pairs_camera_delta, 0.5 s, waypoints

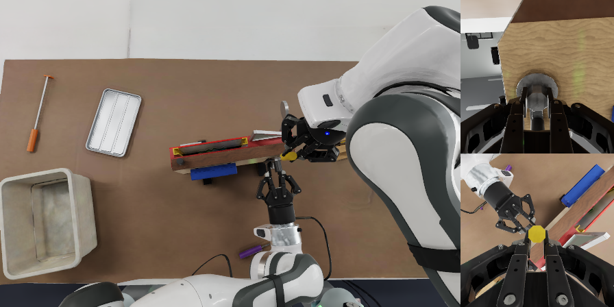R 137 1 552, -30 42 85, -81 -59 1, 18. L 129 39 721, -14 -98 14, -99 12 -9, 27. Camera 885, 3 -13 -99

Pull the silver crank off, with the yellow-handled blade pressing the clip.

R: position x=-2 y=+0 z=+13 rotation rx=-0.2 ry=-0.2 rz=-0.3 grip=-18 | L: position x=+0 y=+0 z=+0 rotation rx=+0.3 ry=+0.3 rz=+0.2 grip=-27
